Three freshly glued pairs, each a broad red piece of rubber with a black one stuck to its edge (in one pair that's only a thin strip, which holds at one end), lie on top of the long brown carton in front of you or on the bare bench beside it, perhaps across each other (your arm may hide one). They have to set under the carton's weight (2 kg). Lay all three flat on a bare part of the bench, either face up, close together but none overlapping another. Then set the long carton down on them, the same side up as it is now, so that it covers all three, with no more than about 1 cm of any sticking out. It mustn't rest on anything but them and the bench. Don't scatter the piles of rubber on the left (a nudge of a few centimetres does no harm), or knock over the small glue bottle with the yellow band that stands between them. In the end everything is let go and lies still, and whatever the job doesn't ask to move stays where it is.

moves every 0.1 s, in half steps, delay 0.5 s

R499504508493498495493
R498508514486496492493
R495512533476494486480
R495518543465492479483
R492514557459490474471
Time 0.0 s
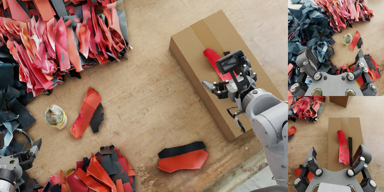C575 R555732334464557574589497546121e606726220 L414728281493559581600500509121e466722177

R491514563455488473479e590392703
R495512565459490473472
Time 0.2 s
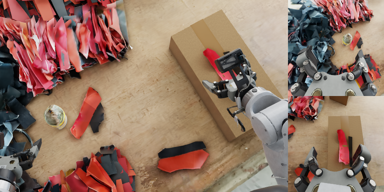C575 R555733335465561571589497546118e605726223 L414728281493559581600500509121e466722177

R541522569462492461482e565342667
R533510557475496472483
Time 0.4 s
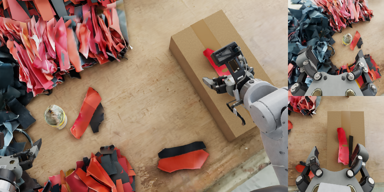C575 R555736337467571562587498549106e603725233 L414728281493559581600500509121e466722177

R519500543486500481491
R504502517490498492495e492460531
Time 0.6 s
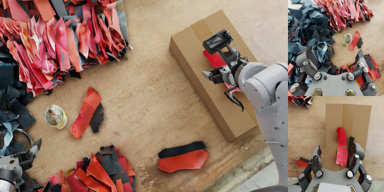C575 R551739341469582547584501553088e604720249 L414728281493559581600500509121e466722177

R503498508
R505498504
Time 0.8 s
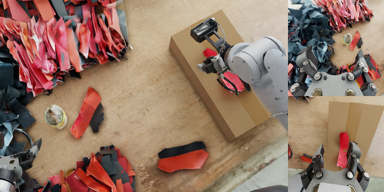C575 R549742345475591532582502558072e613707267 L414728281493559581600500509121e466722177

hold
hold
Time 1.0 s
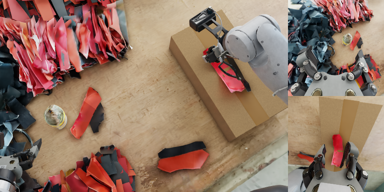C575 R552743351483595524581500558062e613697277 L414728281493559581600500509121e466722177

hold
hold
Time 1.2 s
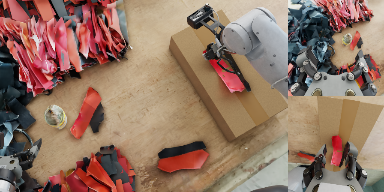C575 R552743352485596522581499559059e612693280 L414728281493559581600500509121e466722177

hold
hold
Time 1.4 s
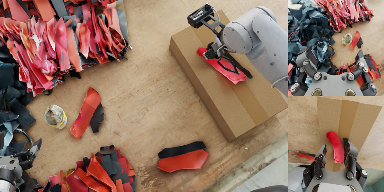C575 R552743352485596522581499559059e612693280 L414728281493559581600500509121e466722177

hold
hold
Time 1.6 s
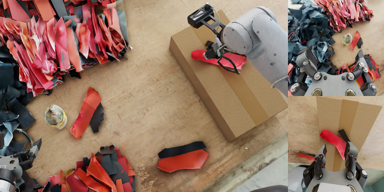C575 R553743352485597522581499559059e612693280 L414728281493559581600500509121e466722177

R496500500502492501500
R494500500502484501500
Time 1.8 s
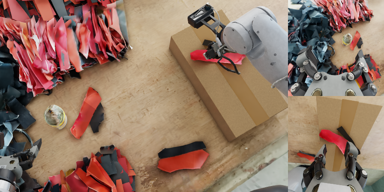C575 R553743352485597522581499559059e612693280 L414728281493559581600500509121e466722177

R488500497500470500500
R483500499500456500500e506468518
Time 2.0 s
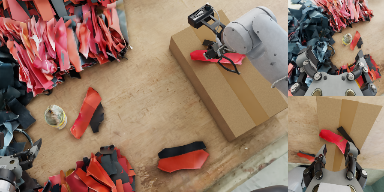C575 R553743352485597522581499559059e613693280 L414728281493559581600500509121e466722177

R478500500500448500500e502460522
R488498504502444496500
R481498503501442498500
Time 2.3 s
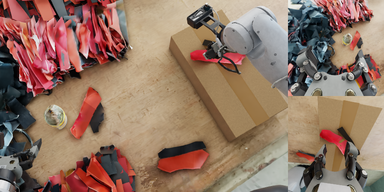C575 R552743352484596522578499562059e613693280 L414728281493559581600500509121e466722177

R474498500500442500500
R474498500500448500500e478464523
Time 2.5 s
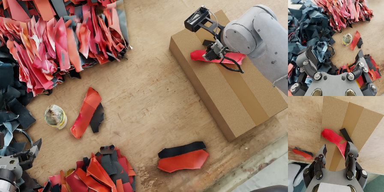C575 R550743351481596519569500572059e613691280 L414728281493559581600500509121e466722177

R476498501500452500500e478460523
R488496504501464498500
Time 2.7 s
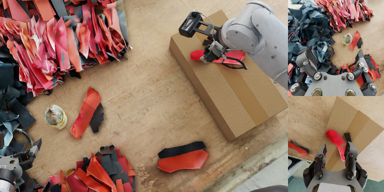C575 R548743351478596515553499585059e613688283 L414728281493559581600500509121e466722177

R490496503500478500500
R491500501500490500500
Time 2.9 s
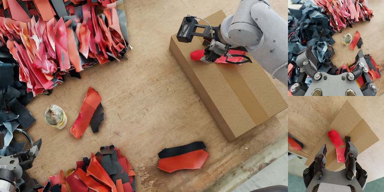C575 R546743351475596510532499595059e611686284 L414728281493559581600500509121e466722177

R496500500e500488504
Re503488503
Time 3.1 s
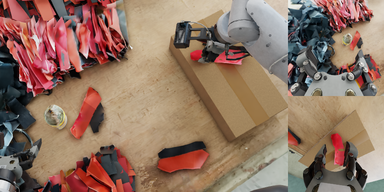C575 R543743351473596504514499599059e609683286 L414728281493559581600500509121e466722177

hold
hold
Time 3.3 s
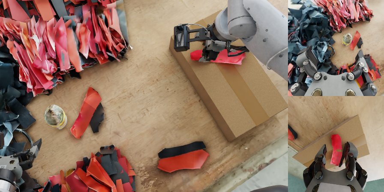C575 R542743351474596501502499600059e607681288 L414728281493559581600500509121e466722177

hold
hold
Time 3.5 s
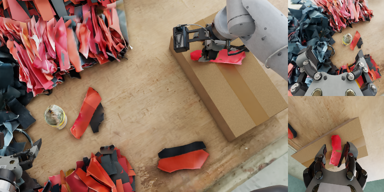C575 R541743351473596500499499600059e606680288 L414728281493559581600500509121e466722177

hold
R498522499500502500500
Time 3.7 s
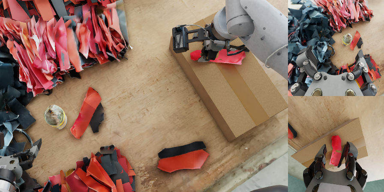C575 R541743351474596500499499600059e606679288 L414728281493559581600500509121e466722177

R496542498500504500500
R498552495
R500548496e497500501
R502534496e498494504
R506522502
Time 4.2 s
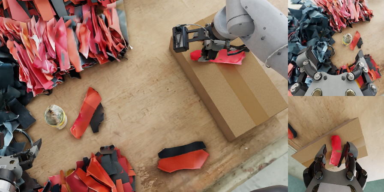C575 R541743351473596501500499600059e606679288 L414728281493559581600500509121e466722177

R503510503501502498460
R500504500500500500460
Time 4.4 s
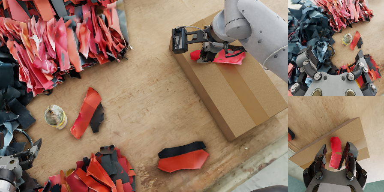C575 R541748351473596502501499600059e606680288 L414728281493559581600500509121e466722177

R498500499500498500466
R498500499500498500474
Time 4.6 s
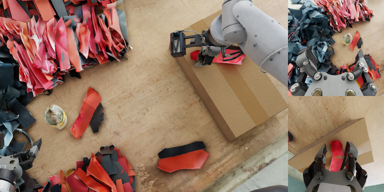C575 R540752350473596501501499600059e605681288 L414728281493559581600500509121e466722177

R500486500500500500474e507482505
R500472500500500500474e512474507
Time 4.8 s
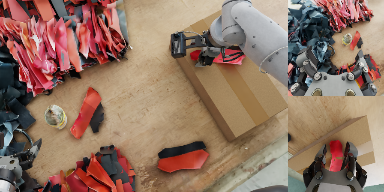C575 R541754351474596501502499600053e605681288 L414728281493559581600500509121e466722177

R498450504
R493440501
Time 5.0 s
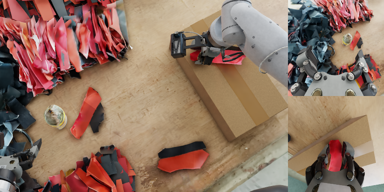C575 R541754351474596501502499600040e605681288 L414728281493559581600500509121e466722177

R483450499
R477462499
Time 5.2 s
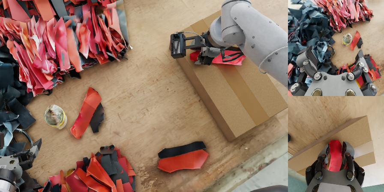C575 R540754351473596501501500600040e605680288 L414728281493559581600500509121e466722177

R484480498
R489490500e498486504
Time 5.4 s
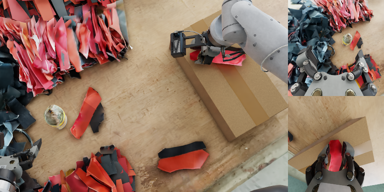C575 R540751350474596501501500600040e606678289 L414728281493559581600500509121e466722177

Re501488503
hold
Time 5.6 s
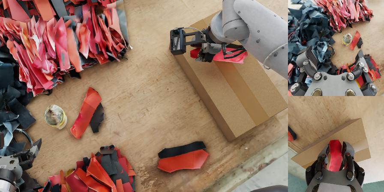C575 R540745350474597501502500600040e606676289 L414728281493559581600500509121e466722177

hold
hold
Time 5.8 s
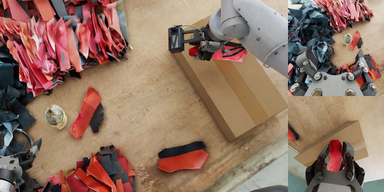C575 R538742350474597501502499600040e606674290 L414728281493559581600500509121e466722177

hold
hold
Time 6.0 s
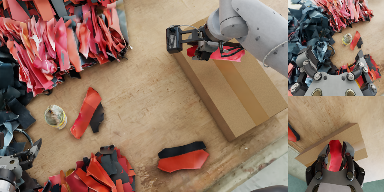C575 R537742350473596501501499600040e606673290 L414728281493559581600500509121e466722177

hold
hold
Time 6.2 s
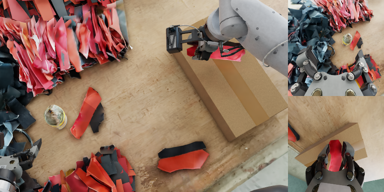C575 R537742350474596501501499600040e605673290 L414728281493559581600500509121e466722177

hold
R489500495500508500490
R477498493500518500490
R452496485500530500490
R432492481500542500490
R414490473499548502490
R408490471499552502490e451496508
R411496470500554500490e444496505
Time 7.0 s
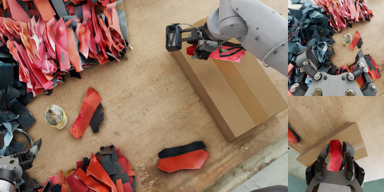C575 R536741350474596503507499600040e605673290 L414728281493559581600500509121e466722177

R419500476501554498490
R437544479500536500490
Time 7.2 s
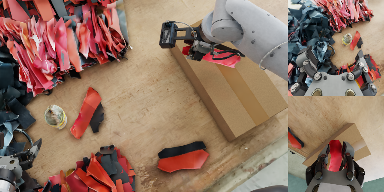C575 R532741350475597507522499598040e604673291 L414728281493559581600500509121e466722177

R453588483500518500490
R485620489498508499490
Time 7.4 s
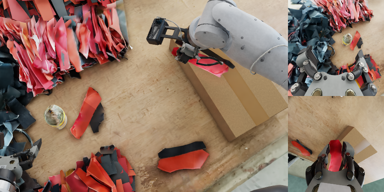C575 R524740348476596512541499591040e600674291 L414728281493559581600500509121e466722177

R499626493
R512612498
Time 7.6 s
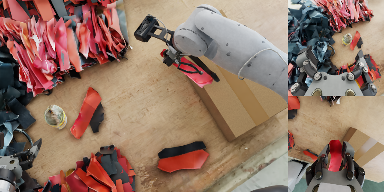C575 R516740346479596517560499580040e595674291 L414728281493559581600500509121e466722177

R510596496
R506572496
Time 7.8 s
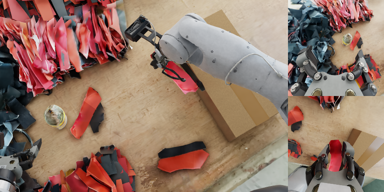C575 R511744345481596520569499572040e589676291 L414728281493559581600500509121e466722177

R506560496
R502542496
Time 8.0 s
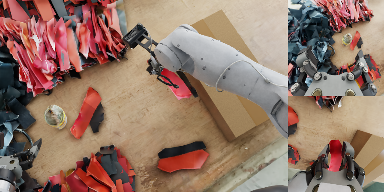C575 R509756345481596521571499571040e586681289 L414728281493559581600500509121e466722177

R500530496
R496514494498498499514
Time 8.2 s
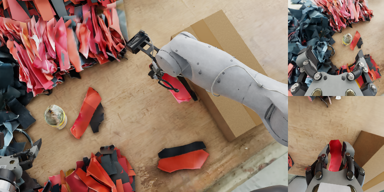C575 R511767345481596520571499571040e583685287 L414728281493559581600500509121e466722177

R495504496498498499514
R495500496500500500512
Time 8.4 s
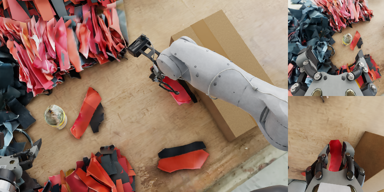C575 R512773346481596520571499571040e581687285 L414728281493559581600500509121e466722177

R497500497
R497500497
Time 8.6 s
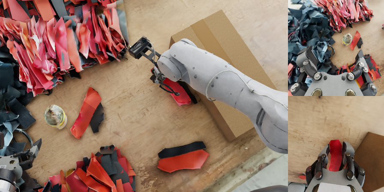C575 R512777346481596520571499570040e580688285 L414728281493559581600500509121e466722177

hold
hold
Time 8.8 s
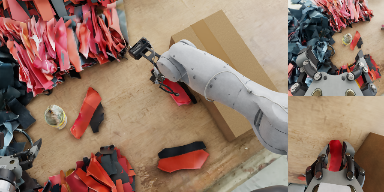C575 R512778346482596519571499571045e579689284 L414728281493559581600500509121e466722177

hold
hold
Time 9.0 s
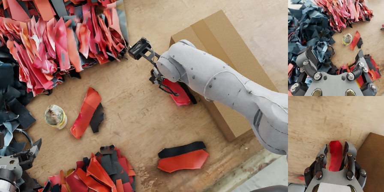C575 R512778345482596520571499570052e579689284 L414728281493559581600500509121e466722177

hold
R498478499 L514504508493504501500
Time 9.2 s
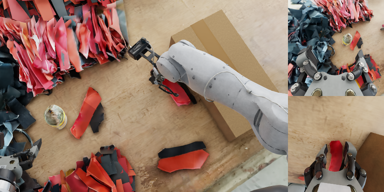C575 R512778345482596520571499570053e579689284 L414728281493559581600500509121e466722178

R500456500 L527508518486508503500
R505416504498500504500 L554514537474516505495
R511390505498500506500 L575522550463520506495e438484546
R527372509496502516514 L594522567456526508492e424474570
R541366506491504522514 L602528568450532512495
R579388508487506527521 L606524574451532510492
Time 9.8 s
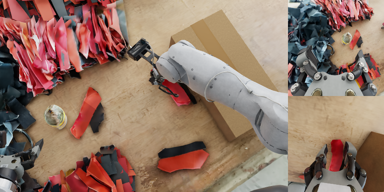C575 R512776344482596519571499571053e580688285 L416729282494562578600500507121e465721179

R601408507488504530514e627492481 L591532563446532515495e351350627
R631452506487506527519e630506463 L580538559446532517492e420346658
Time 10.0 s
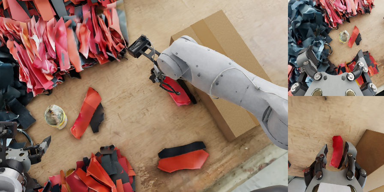C575 R512768344481597518570501571053e585685287 L422731285498570571600502501118e462721183

R640484501485506526513 L573540558445532518495e493354676
R649506501486506523518 L549558548459522516500e537410636
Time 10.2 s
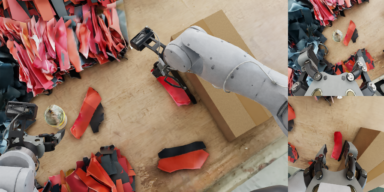C575 R514755343475596515570508571061e593682289 L432734292502581558600503492114e452716190

R647508500488506523512 L529570540480512511500
R648510498486508523517 L512598513490504504500
